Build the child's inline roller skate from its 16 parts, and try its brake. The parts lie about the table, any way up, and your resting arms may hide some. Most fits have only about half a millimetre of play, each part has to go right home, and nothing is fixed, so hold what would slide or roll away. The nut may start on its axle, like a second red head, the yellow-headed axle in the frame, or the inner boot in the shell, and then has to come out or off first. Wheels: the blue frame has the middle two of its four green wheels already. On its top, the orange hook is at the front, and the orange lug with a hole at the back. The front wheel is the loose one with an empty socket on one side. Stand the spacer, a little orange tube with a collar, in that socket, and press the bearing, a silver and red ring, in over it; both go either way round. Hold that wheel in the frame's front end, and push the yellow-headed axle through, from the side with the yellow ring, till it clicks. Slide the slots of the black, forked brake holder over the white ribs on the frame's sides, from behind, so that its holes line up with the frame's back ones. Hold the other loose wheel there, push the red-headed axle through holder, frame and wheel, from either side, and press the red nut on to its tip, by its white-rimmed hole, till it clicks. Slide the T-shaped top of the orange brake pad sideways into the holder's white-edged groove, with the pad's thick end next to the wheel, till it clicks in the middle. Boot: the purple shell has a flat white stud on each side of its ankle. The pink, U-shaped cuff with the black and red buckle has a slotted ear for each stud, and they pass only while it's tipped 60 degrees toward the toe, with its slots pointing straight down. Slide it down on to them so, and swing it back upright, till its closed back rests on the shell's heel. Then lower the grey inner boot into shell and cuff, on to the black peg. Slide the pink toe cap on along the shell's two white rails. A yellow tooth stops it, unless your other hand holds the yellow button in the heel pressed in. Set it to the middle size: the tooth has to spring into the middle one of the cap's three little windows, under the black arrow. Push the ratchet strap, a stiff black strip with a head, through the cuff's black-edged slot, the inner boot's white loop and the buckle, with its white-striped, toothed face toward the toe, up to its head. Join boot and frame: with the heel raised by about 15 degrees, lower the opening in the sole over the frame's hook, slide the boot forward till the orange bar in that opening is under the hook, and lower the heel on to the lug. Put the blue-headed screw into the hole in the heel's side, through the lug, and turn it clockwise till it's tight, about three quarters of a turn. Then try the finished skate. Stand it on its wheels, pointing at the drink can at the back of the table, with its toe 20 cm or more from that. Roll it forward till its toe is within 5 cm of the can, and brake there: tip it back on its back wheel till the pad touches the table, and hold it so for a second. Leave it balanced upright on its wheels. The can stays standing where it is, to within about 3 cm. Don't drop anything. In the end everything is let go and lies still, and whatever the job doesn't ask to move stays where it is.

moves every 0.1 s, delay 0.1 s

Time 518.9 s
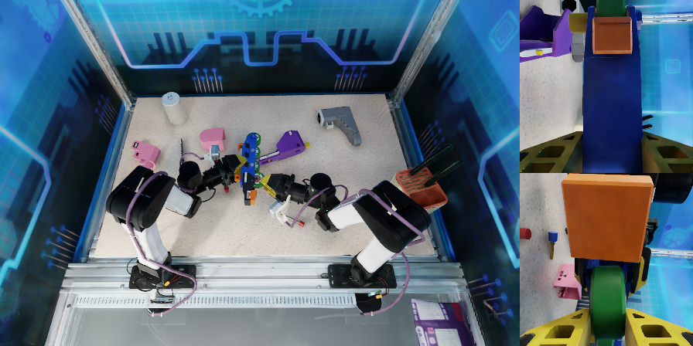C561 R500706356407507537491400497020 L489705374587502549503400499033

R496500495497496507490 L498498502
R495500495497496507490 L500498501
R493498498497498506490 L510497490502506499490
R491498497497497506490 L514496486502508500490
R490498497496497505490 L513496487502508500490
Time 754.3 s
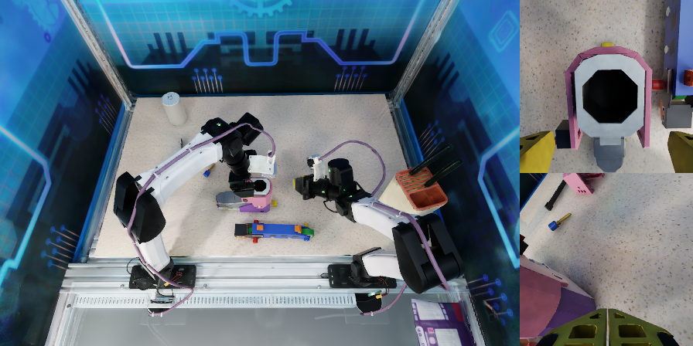C561 R526718364428550549570550551000 L493700352527596498495499400075

L497497503
L497502503
L498503503
L499502502
L499502501
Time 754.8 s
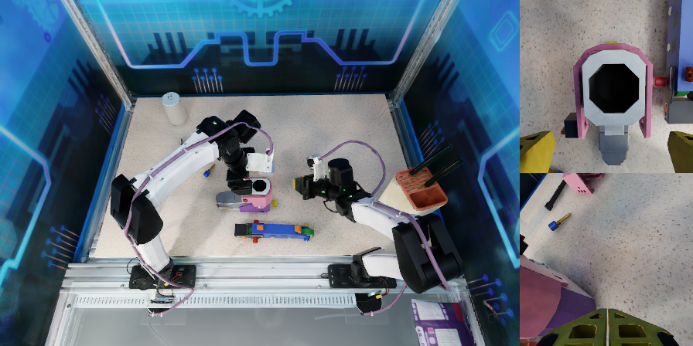C561 R526718364428550549570550551000 L493698353527596501494502400075

L500502501
hold
hold
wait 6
L507505499499499500488
L514508498499499501488
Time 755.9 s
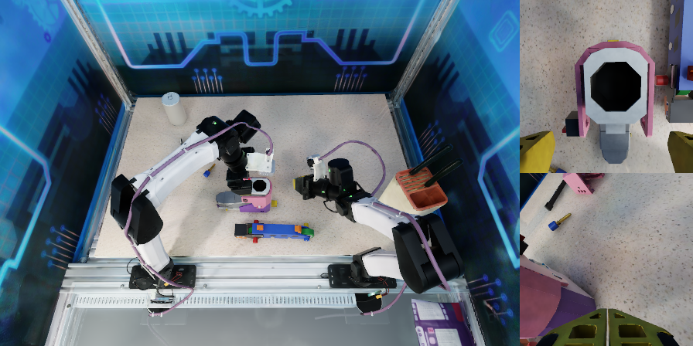C561 R526718364428550549570550551000 L492698353527596501494503400072

L518513497498499501493
L521516497
L518514498
L515513501
L512513502
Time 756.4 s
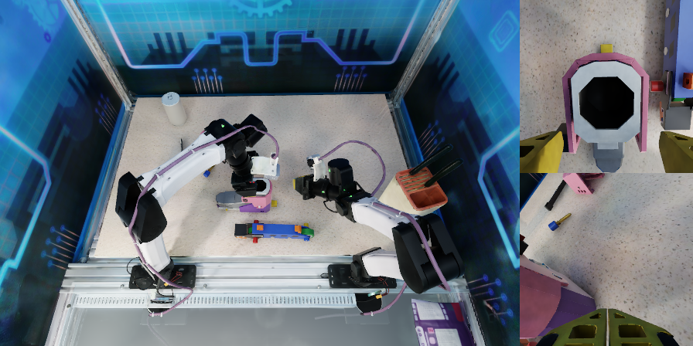C561 R526718364428550549570550551000 L496701352525597499495500400063

L510514502
L508514500
L507513500
L507512500
L507512499
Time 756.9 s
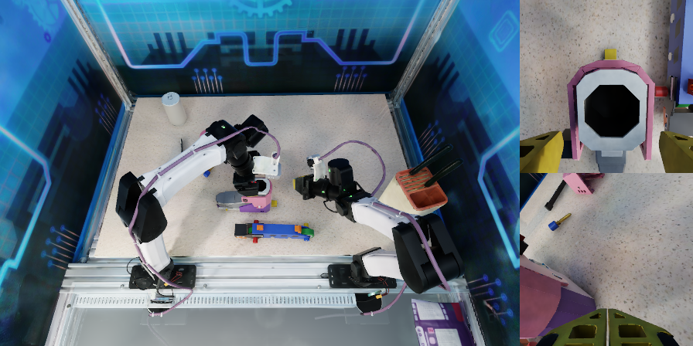C561 R526718364428550549570550551000 L496701352527596500495501400063

L506512499
L505513499
L503511500
L502509501
L502508501
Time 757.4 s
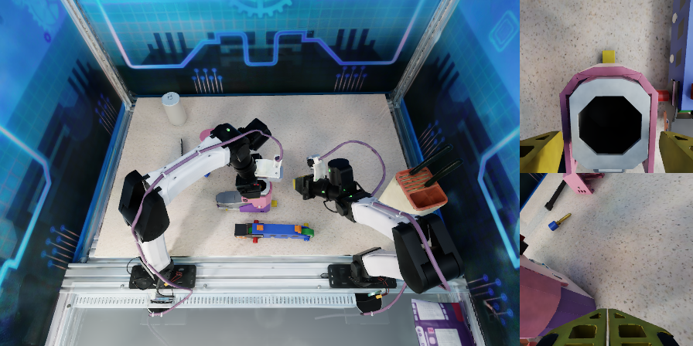C561 R526718364428550549570550551000 L498705352525597499496500400063

L501508501
L501508500
L501505500
L502502500
L502499501
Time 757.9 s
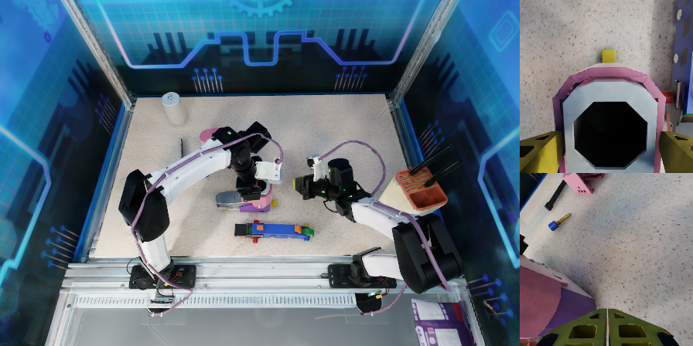C561 R526718364428550549570550551000 L498708352525597499496500400063

hold
hold
hold
L501499500500500500475
L501499500500500500475
L501499500500500500487
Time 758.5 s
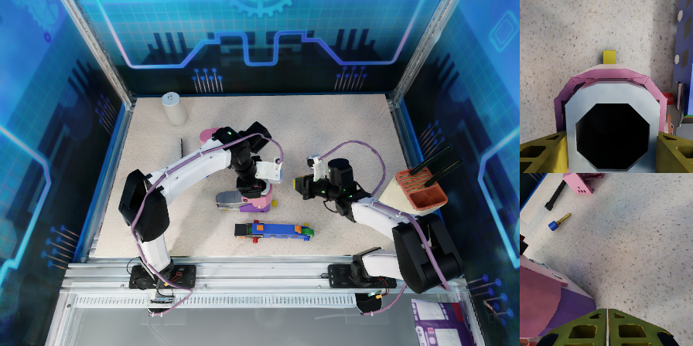C561 R526718364428550549570550551000 L498708352525597499496500400052

L501499500500500500487
L501499500500500500487
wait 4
L501498500
L501496501500500501490
L499496501
L498496501
L496496500
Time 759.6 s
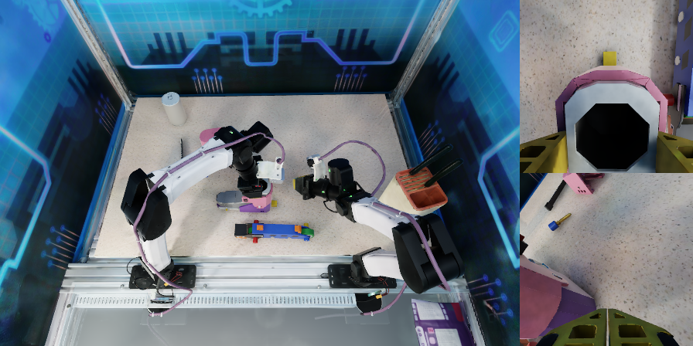C561 R526718364428550549570550551000 L499708352525597499496500400052

L495496501
L495496501
L495496501
L496496501
L496496501
L496496501
L496496500
L497496500
L497496500
L497496500
L497496500
L497496500
L497497499
L498497499
L498499499
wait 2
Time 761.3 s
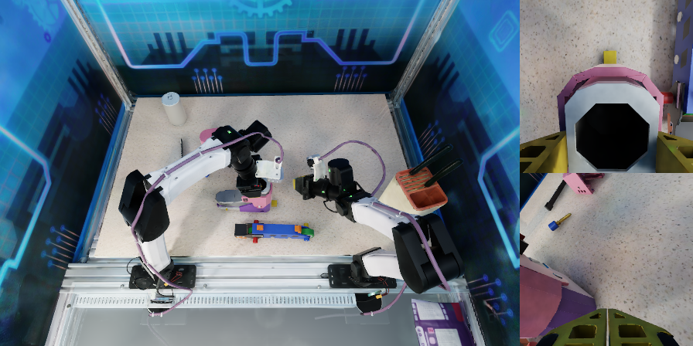C561 R526718364428550549570550551000 L498707352525597500496501400052

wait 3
L500502500
L500503500
L500504500
L500505500
L500506500
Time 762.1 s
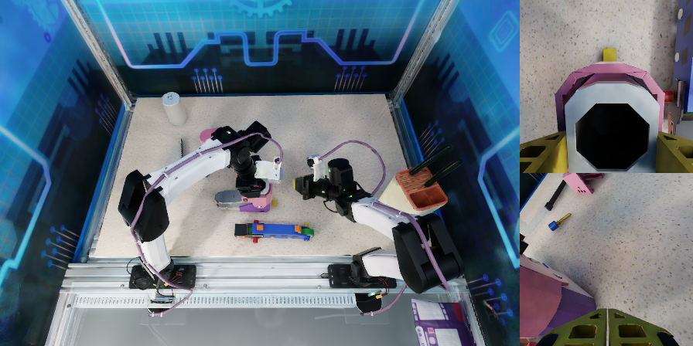C561 R526718364428550549570550551000 L497708352525597500496501400052

L500507501
L500506501
L500505500
L500505500
L499505500
L500505500
L500505500
L499505500
L499505500
L499505500
L499505500
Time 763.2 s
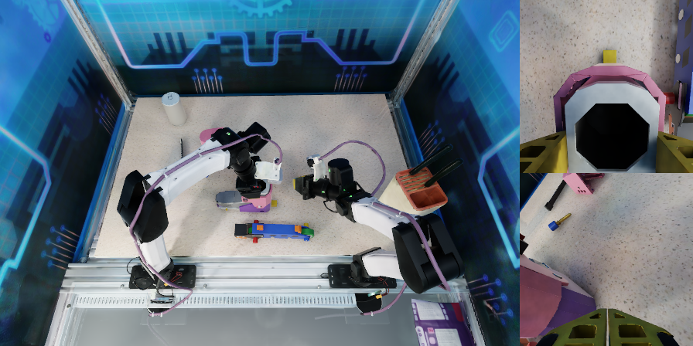C561 R526718364428550549570550551000 L498708352526597500496501400052

L499505500
L499504500
L499504500
L499503500
L499501500
L499500500
L499498501
L498498501
L497498501
L497498501
L497498501
L497499500
L498501501
L497502500
L497503501
L497504500
L497505500
L497507500
L497508500
L497508500
L497508501
L497508501
L497508501
L497508501
L497507501
L497508501
L497507500
L497507500
L497508501
L497508501
L497508500
L497508500
L499501501
L500496501500500500490
L499495501
L499494501
L497494501
L496494501
L496494501
L496494501
L496494501
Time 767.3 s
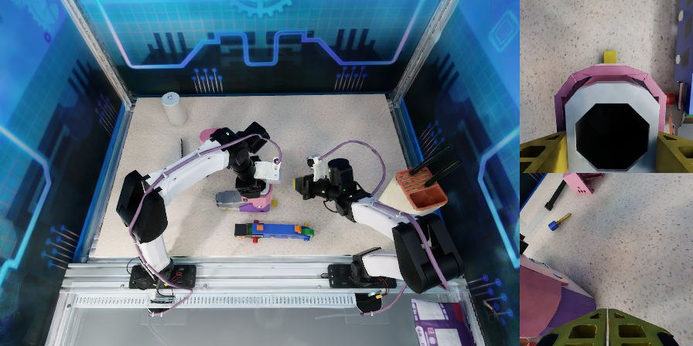C561 R526718364428550549570550551000 L497708352527596500496501400052

L496494500
L496494501
L496494500
L497494500
L498495499
L500494499
L501495499
L501495499
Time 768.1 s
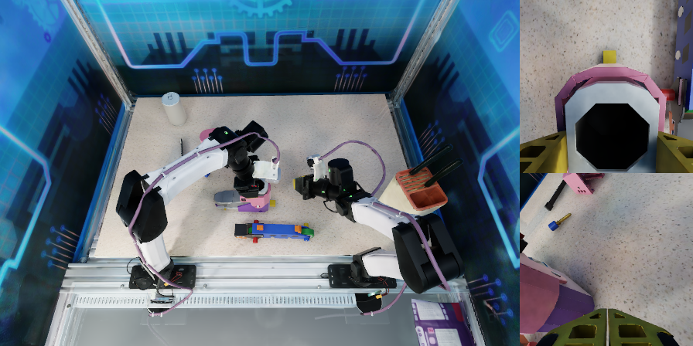C561 R526718364428550549570550551000 L496708352526597499495500400052

L502496500
L503496500
L503496500
L503496500
L503497501
L503497501
L503497501
L503497501
L503497501
L503497501
L502498501
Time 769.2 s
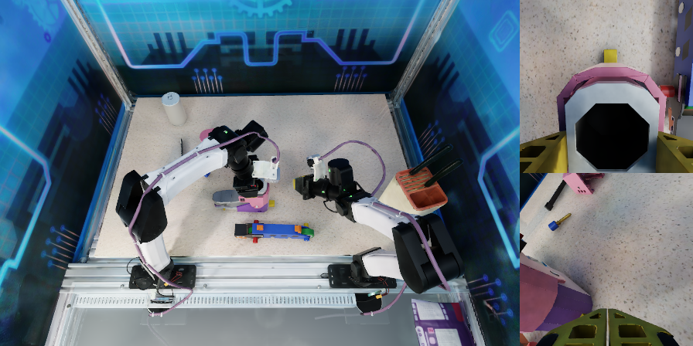C561 R526718364428550549570550551000 L496707353525597500496501400052

L502498501
L502498501
L503499501
L502500501
L502500501
L502500501
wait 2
R494501503496497499500 L501501500
R489502507493494498500 L501503500
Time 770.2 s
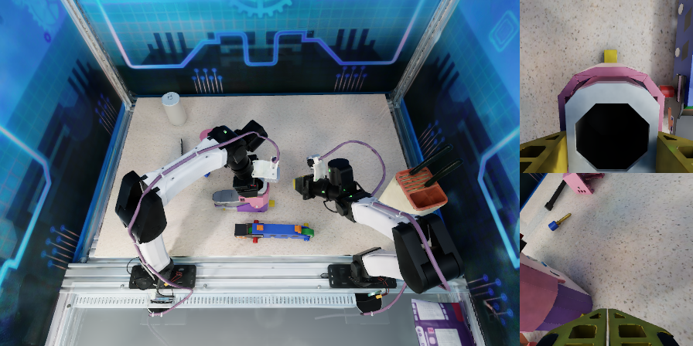C561 R526718364429550548570550551000 L496707352525597500496501400052

R480503511488490498500 L501504500
R475502512486487497500 L501506500
R471506509482484497500 L501507500
R468510504479481497500 L501508500
R467515499476480498500 L501508500
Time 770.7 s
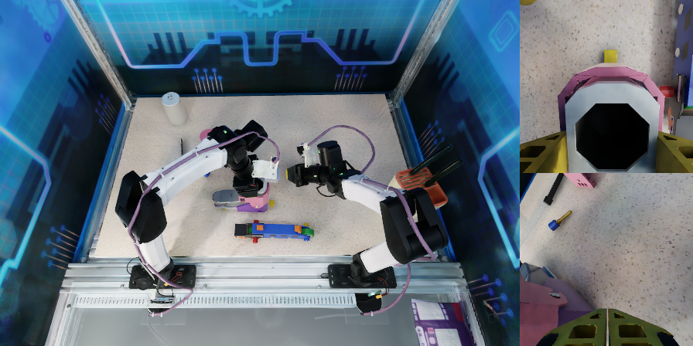C561 R518718373426559532566556550000 L496707352525597500496501400052

R468518494474479499500 L501508500
R469518490473480499500 L501508500
R469517488473480500500 L501508500
R470517486472481501500 L501507500
R471517484471482502500 L501505500
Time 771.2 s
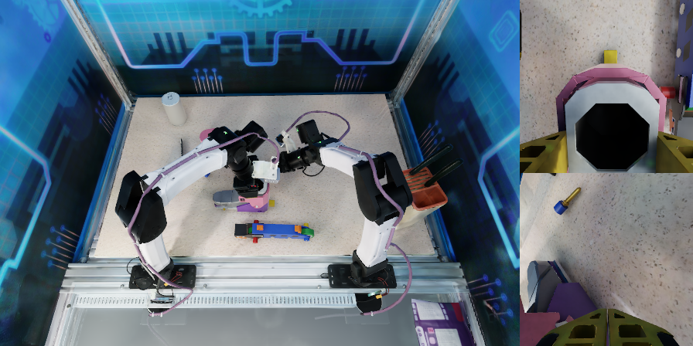C561 R506723378423564504558567547000 L496708353526597500496501400052

R481513480477487502500 L500503500
R484512477477488502500 L500503500
R485509477478489502500 L500503500
R483508483479490503500 L500503500
R485510482480491503500 L500503500
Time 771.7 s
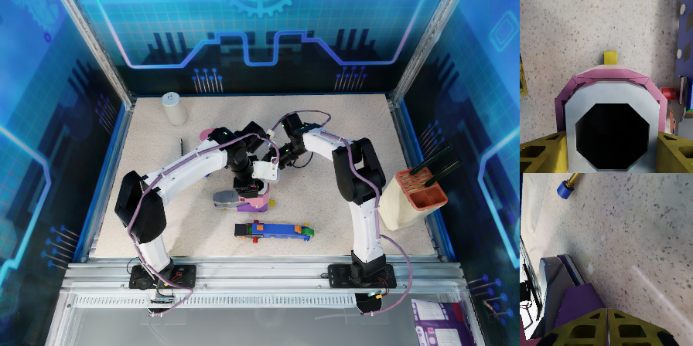C561 R498727379423561481551576539000 L496708353526597500496501400052

R489509479481492502500 L500503500
R491506481482493502500 L500503500
R491505482484493502500 L500502500
R494503482486495502500 L500502500
R494503482486495502500 L500502500
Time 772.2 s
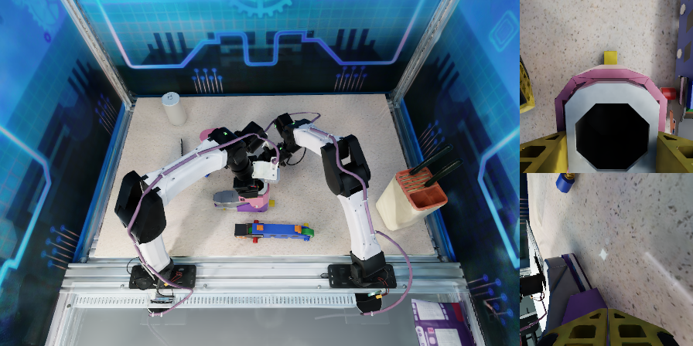C561 R493730379424557469548582532000 L496708353526597500496501400052

R494504482485495502500 L500502500
R492505485485495502500 L500502500
R494505483487496501500 L500502500
R497503482488497501500 L500502500
R499500483490497501500 L500502500
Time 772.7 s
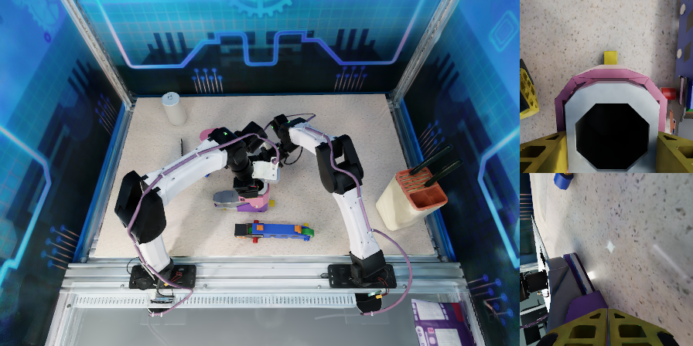C561 R491732378424554463546584528000 L496708353526597500496501400052

R499500485491498501500 L500502500
R499500486492498501500 L500502500
R499500486492498501500 L500502500
R499501487493498501500 L500502500
R500502490494498500500
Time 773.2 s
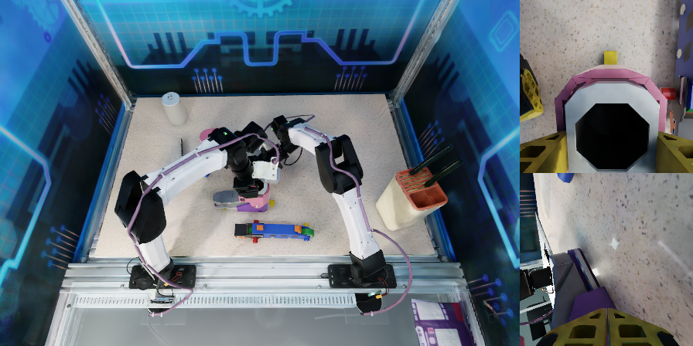C561 R491732376424552460545586525000 L496708353526597500496501400052

R500501494496499500500
R501500498 L500502500
hold
hold
R500499502
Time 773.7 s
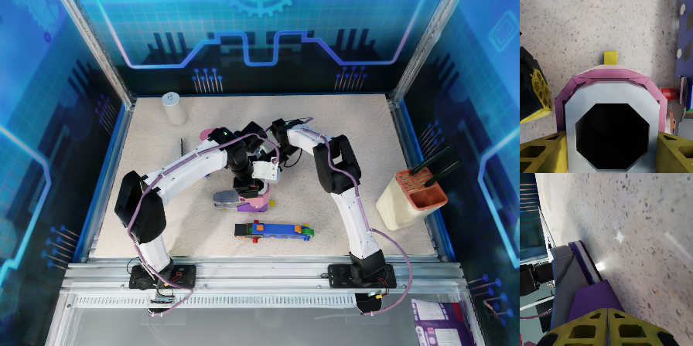C561 R491732374425549456545587522000 L496708353526597500496501400052

R500499502
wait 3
L501501500500500500509
L501500500
L501500501500500500514
hold
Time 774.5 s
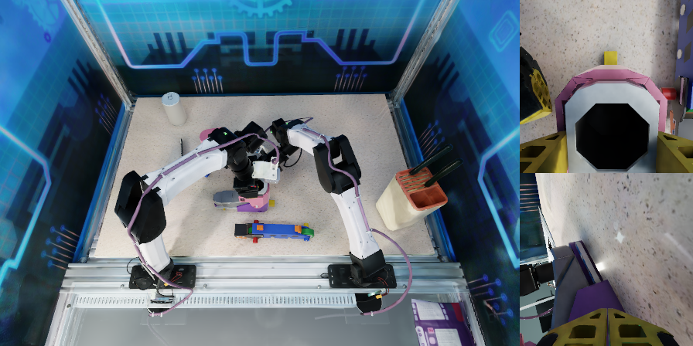C561 R491732374425549457544587522000 L496708353526596500496501400054

L499498499500500500496
L496498496499500502488
L495497495499500502493
L494498496499500502494
L494498496499500502494
L494498496499500502507
L494498496
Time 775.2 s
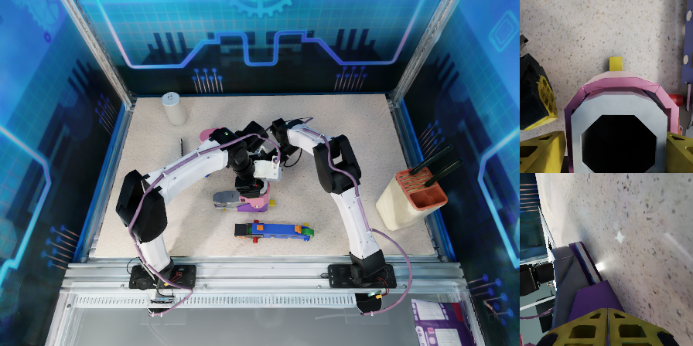C561 R491732374425549457544587522000 L497709354528596502496503400060

L494498495
L495498495
L495498495
L494498496499500502514
L494498496
L494497496499500502496
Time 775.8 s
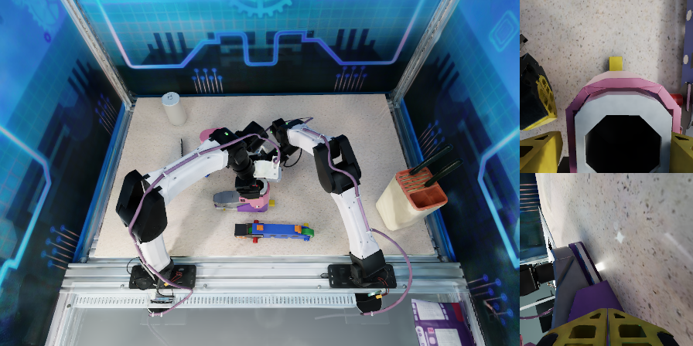C561 R491732374425549457544587522000 L497709354528596501496503400069

L495497496499500502487
L496497497499500501493
L496497497
L496497497
L497497497
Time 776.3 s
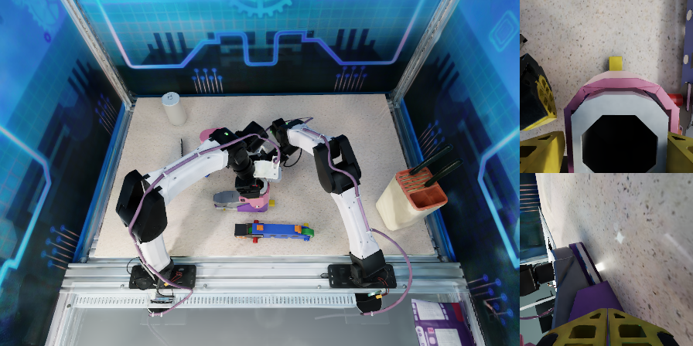C561 R491732374425549457544587522000 L497709354528596501496503400061

L497497497
L497497497
L497497497
L497497497
L497497497
L497497497
L498497498
L500497499
L501497500
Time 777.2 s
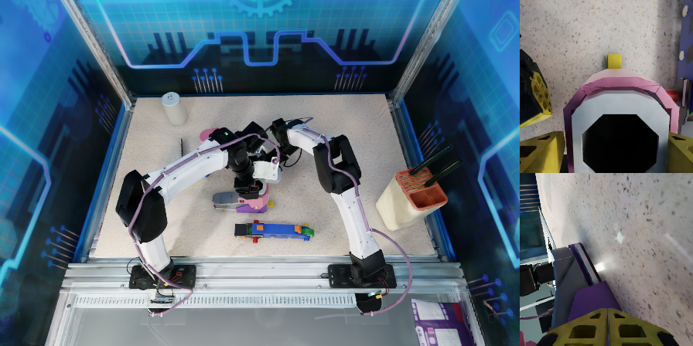C561 R491732374425549457544587522000 L496709353526596500496501400061

L502497501
L502497502
L502498503
L502497502
L502497502
L503498502
L502498502
L502498502
L502498502
L503498502502500499519
L503498502502500499519
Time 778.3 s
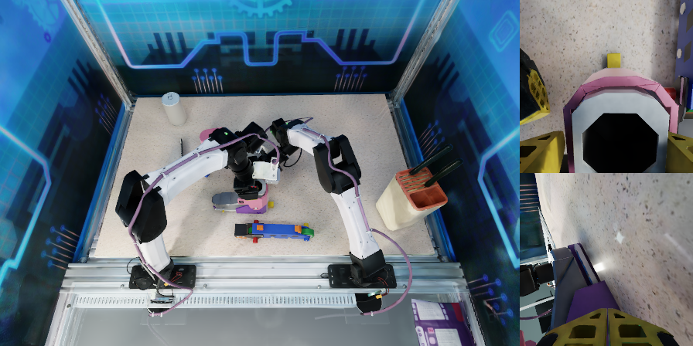C561 R491732374425550457544587522000 L496709352526597499496501400065

L502499503501500499510
L502501503
L502502503
L503502502
L502501503
L502501503
L502495502
L502489502
L501484501
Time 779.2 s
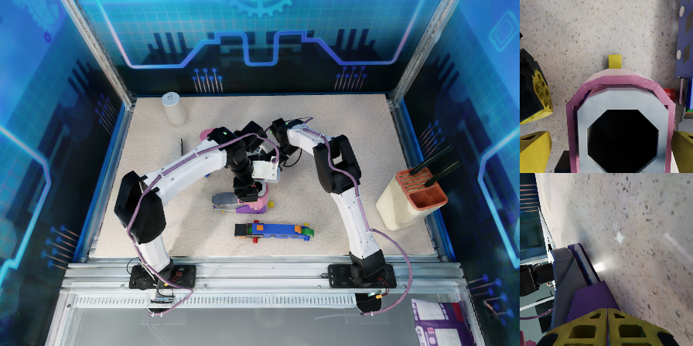C561 R491732374425550457544587522000 L497706353528596502496503400079

L498484498
L495488495497500503500
L494489494497500504500
L494496494497500504500
L494501495496500504500
